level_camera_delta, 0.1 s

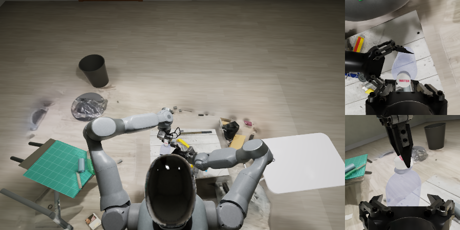R -75 1292 562, -81 41 43, 54 23 81, 96. L -58 1202 571, 1 100 0, -96 1 27, 30. Camera 1413, -1 84 55, 100 1 0

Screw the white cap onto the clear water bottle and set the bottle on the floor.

R521488489500500500501 L496489499500500500470
